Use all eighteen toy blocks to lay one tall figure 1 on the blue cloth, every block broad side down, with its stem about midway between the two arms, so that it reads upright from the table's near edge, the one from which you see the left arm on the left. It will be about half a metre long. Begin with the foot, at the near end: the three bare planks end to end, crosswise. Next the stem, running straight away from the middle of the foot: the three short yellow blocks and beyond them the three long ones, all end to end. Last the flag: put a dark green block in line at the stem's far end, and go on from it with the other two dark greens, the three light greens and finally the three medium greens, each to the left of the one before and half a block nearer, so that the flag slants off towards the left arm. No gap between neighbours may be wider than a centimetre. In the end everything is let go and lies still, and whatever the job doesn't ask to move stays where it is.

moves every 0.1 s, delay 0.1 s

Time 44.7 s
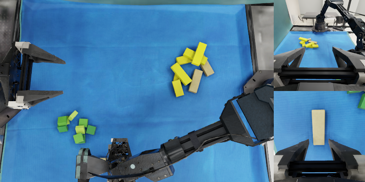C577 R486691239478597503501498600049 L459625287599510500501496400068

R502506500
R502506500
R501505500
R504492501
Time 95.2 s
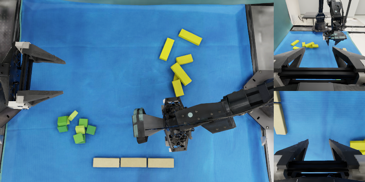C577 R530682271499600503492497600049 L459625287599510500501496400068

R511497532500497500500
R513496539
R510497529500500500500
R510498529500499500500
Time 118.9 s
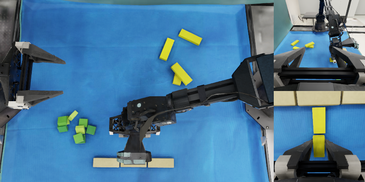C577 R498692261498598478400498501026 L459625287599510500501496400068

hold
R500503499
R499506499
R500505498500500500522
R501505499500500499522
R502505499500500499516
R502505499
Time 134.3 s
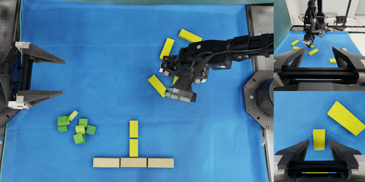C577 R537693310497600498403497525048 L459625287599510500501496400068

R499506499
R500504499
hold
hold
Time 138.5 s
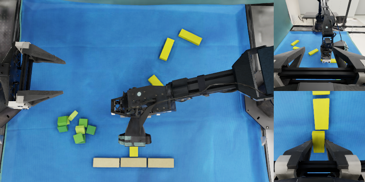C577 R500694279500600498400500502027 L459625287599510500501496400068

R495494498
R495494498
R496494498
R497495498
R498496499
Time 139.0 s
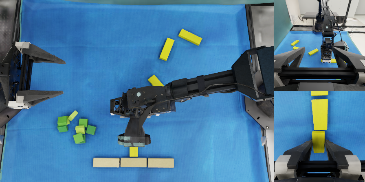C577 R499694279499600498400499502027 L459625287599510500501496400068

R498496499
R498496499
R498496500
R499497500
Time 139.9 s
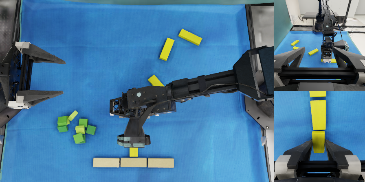C577 R498693278498600498400498502027 L459625287599510500501496400068

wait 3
R500504499
R499506499
R500506499500500500522
R502506500500500499522
R502506500500500498516
R503506500
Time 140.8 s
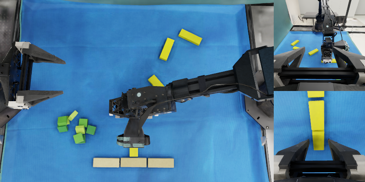C577 R498693278496600498400496502047 L459625287599510500501496400068

R502506500
R502506500
R502506500
R502492501
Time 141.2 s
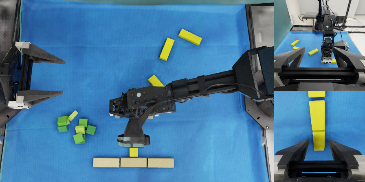C577 R498693278498600498400498502047 L459625287599510500501496400068

R501479501
R506473513500502501500
R510469525500505502500
R514474531500506502500
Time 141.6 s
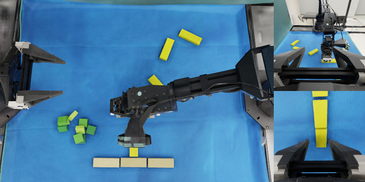C577 R500687280498600498400498503048 L459625287599510500501496400068

R517483538500507500500
R519488539500506500500
R520491539500506500500
R520492540500507501500
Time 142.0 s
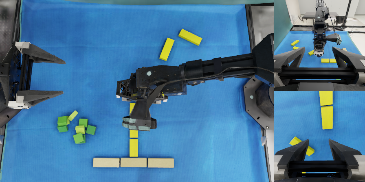C577 R506683293499600498401499511048 L459625287599510500501496400068

R521493540500507501500
R521493539500507501500
R521494539500507500500
R522494539500507500500
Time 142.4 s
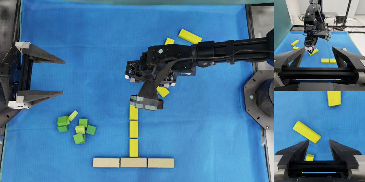C577 R512682306498600498402498519048 L459625287599510500501496400068

R522495539500507500500
R521494539500507501500
R522495539500507500500
R522495538500506500500
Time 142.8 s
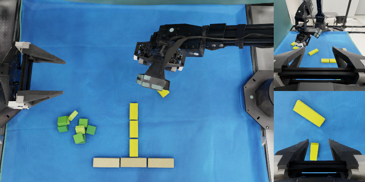C577 R518680319497600499404498527048 L459625287599510500501496400068

R522498537500506500500
R520499533500506500500
R518500529500506500500
R515501523500504500500
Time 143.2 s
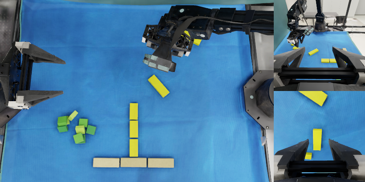C577 R524680331497600499406498534048 L459625287599510500501496400068

R511501516
R508505509500502500500
R506509505
R506511504
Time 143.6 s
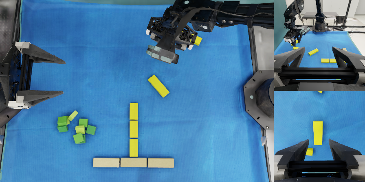C577 R526680335496600499407497536048 L459625287599510500501496400068

R506512504
R506514503
R507515503
R507514503
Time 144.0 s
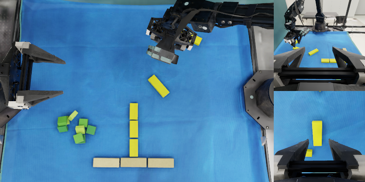C577 R526683336496600500407496536048 L459625287599510500501496400068

R507512503
R506509502
R506508501
R506506502
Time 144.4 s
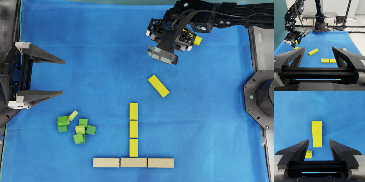C577 R526684336496600500407496536048 L459625287599510500501496400068

R506506501
R506506501
R506506501
R504504501
R503502501
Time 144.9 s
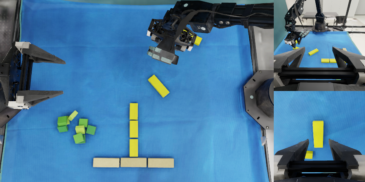C577 R527686336497600499407497536048 L459625287599510500501496400068

hold
hold
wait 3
R501506500
R501513500
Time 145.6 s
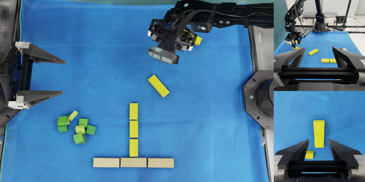C577 R528686337497600499407498536048 L459625287599510500501496400068

R500511500
R500510500
R500508500
R501509500
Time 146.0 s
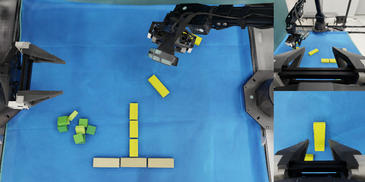C577 R528691337497600499407498536048 L459625287599510500501496400068

R501509500
R501507500
R499506500
R498506501
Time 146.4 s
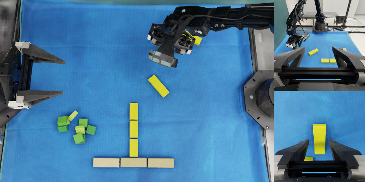C577 R528693337497600499407498536048 L459625287599510500501496400068

R498505501
R499503501
hold
hold
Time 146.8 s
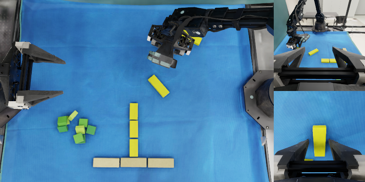C577 R528695337497600499407498537048 L459625287599510500501496400068

hold
R499499501
hold
R499499500500501500466
R499499501500501500466
R499499501500500500478
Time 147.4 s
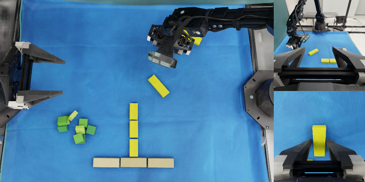C577 R528695337497600499407498536027 L459625287599510500501496400068

R499499501501500500488
R499499501500501500488
R499500500500501500488
R498486500
R498473499
R489469488501497501490
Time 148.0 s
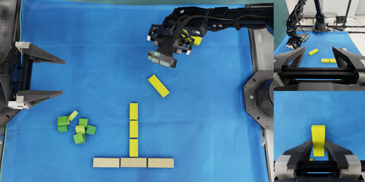C577 R528693337499600498407500537027 L459625287599510500501496400068

R480471477501493502490
R475476468501490502490
R473482463501489502490
R472487463501490502490
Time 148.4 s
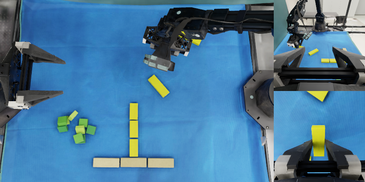C577 R522686328499600498404499529027 L459625287599510500501496400068

R472490463500490502490
R480494473500493501490
R481497473500493500490
R479497470500492500490
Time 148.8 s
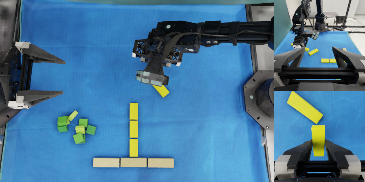C577 R514684318498600499402498520027 L459625287599510500501496400068

R474497463500490501490
R481498470500492500490
R481502472500493500490
R480506473500493500490
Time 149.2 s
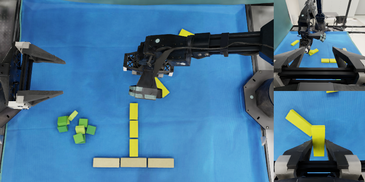C577 R507684308498600498401498511027 L459625287599510500501496400068

R479507472500493501490
R482506473500493501490
R488503482500495501490
R491505488500497501490
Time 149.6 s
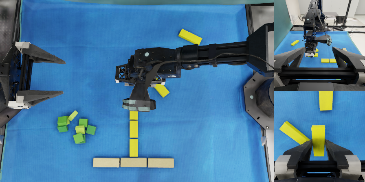C577 R502687301498600498400498504027 L459625287599510500501496400068

R493507492
R493509492
R494508491
R493505492
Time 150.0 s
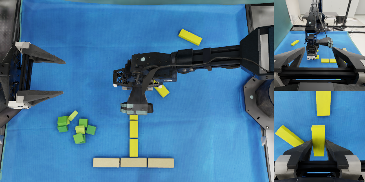C577 R501690300499600498400499503027 L459625287599510500501496400068

R494505492
R495505493500498501490
R495505492
R495503493
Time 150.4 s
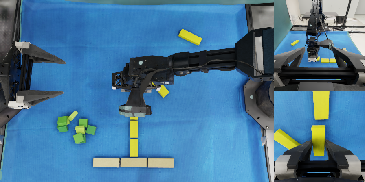C577 R500693299499600498400499503027 L459625287599510500501496400068

R496500494
R497498495
R497497495
R497497495
R498498495
R498498496
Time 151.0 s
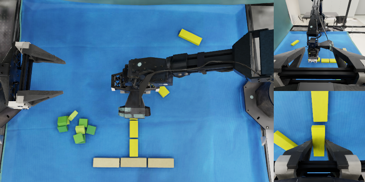C577 R499693298499600498400499502027 L459625287599510500501496400068

R498498498
R499498499
hold
R499498500
hold
hold
R499498500
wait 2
R500501498
R499502497
R499503498
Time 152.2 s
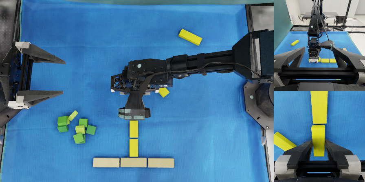C577 R499693297498600498400498501027 L459625287599510500501496400068

R500504499
R500504500500500500522
R501504500500501499522
R501504500500501499516
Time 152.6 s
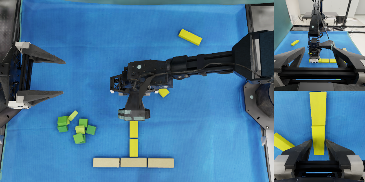C577 R498693296497600498400497501045 L459625287599510500501496400068

R501504500
R501504500
R501504500
R501504500
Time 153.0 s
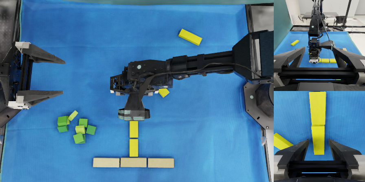C577 R498693296497600498400497501048 L459625287599510500501496400068

R502491500
R503478500
R507472502500493500500
R511468503500487501500
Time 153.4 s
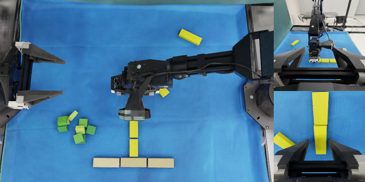C577 R499690296499600498400499499048 L459625287599510500501496400068

R517473505500481502500
R523480507500480501500
R525484509500480501500
R527488510500479500500
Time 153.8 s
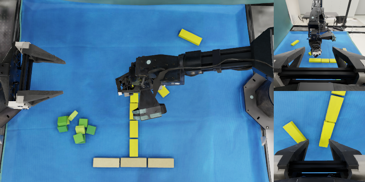C577 R505683296498600497404498474048 L459625287599510500501496400068

R528489510501479500500
R529491510501480500500
R528496510500481500500
R525500509500482500500
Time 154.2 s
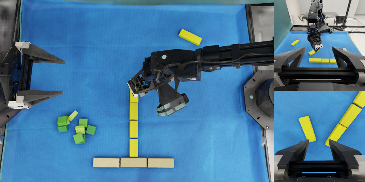C577 R514680297499600497414497449048 L459625287599510500501496400068

R521503509500487499500
R514506506500493499500
R509509504500496500500
R506510504
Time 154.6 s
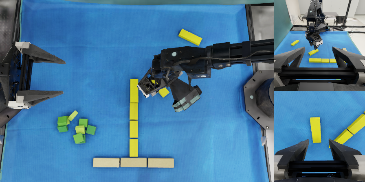C577 R518682298499600497421497438048 L459625287599510500501496400068

R505510504
R506510504500499499500
R507512504
R507513504500499497500
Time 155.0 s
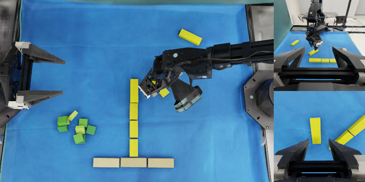C577 R519683298497600497422496437048 L459625287599510500501496400068

R507511504
R507508504
R506506504
R506506504
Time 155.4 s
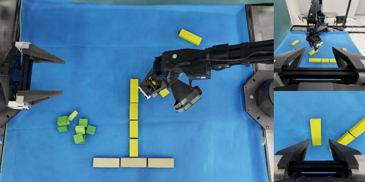C577 R519684298498600497422496437048 L459625287599510500501496400068

R506507504
R506507504
R505505503
R503502502
R502502501
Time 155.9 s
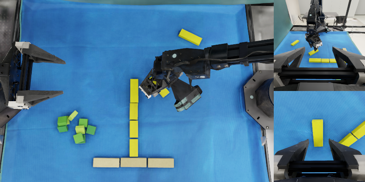C577 R520686299499600497422497437048 L459625287599510500501496400068

hold
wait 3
R501506500
R501511499
R502511499
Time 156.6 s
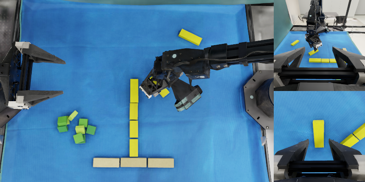C577 R520688299500600497422498437048 L459625287599510500501496400068

R501510499
R501510499
R501510500
R500509500
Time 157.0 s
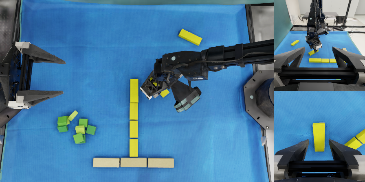C577 R521691299500600497422498437048 L459625287599510500501496400068

R500506500
R499505499
R499507499
R499506500
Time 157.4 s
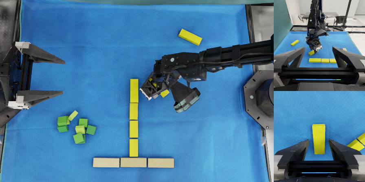C577 R520694299500600497422498437048 L459625287599510500501496400068

R499504500
hold
hold
hold
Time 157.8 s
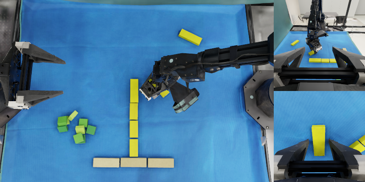C577 R520695299500600497422498437048 L459625287599510500501496400068

hold
R500500500500499500466
R500500500500499500466
R500499500500500500479
R500500500500500500488
